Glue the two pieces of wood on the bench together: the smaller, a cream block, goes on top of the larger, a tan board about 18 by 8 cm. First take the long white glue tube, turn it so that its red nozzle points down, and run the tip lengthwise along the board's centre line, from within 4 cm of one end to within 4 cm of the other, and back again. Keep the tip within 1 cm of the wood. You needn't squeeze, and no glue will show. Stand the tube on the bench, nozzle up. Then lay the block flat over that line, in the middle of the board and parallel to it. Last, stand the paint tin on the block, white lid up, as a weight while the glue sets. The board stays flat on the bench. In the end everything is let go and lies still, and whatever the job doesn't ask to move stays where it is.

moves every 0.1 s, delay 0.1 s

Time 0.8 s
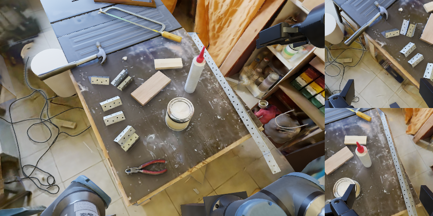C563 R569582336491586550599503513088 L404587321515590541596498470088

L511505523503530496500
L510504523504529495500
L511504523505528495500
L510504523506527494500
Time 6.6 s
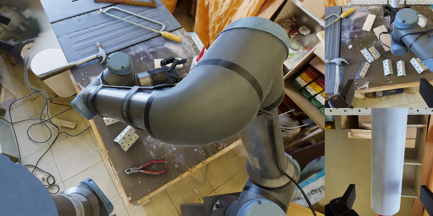C563 R539650370594500535465501594088 L413591342559577525539500408088

R513499505500500500481
R511499504
R507499502
R506499502
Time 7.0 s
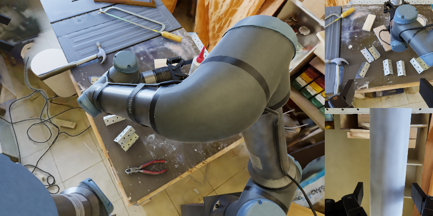C563 R543650371594499535465501594068 L413591342559577525539500408088

R503499501501501501460
R502500501501501501460
R500500500501500501460
R500500500500500500460
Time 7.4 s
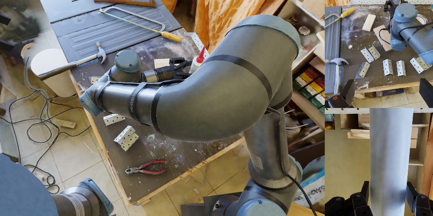C563 R544650372594500534466500594050 L413591342559577525539500408088

R500500500500500500460
R500499500500500500460
R500500500500500500460
hold
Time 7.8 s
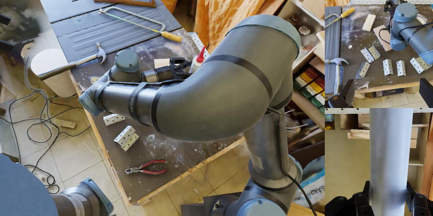C563 R544650372594500534466500594048 L413591342559577525539500408088

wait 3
R500494500
R500488500
R500483500
R500483500
R500483500
R500483500
